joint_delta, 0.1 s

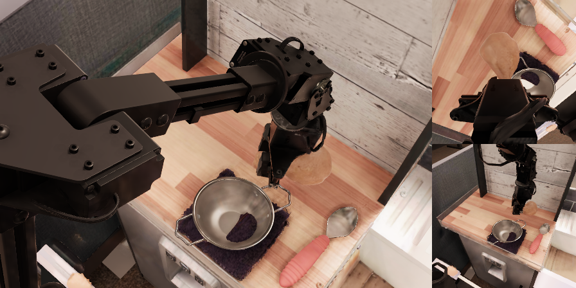R joints -6 17 17 5 62 45, 312 -16 80, -8 10 -99, -81 -59 1, 17. Camera 42 -173 619, 39 35 -85, 66 -75 0

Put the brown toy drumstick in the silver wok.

R495460532541537514483
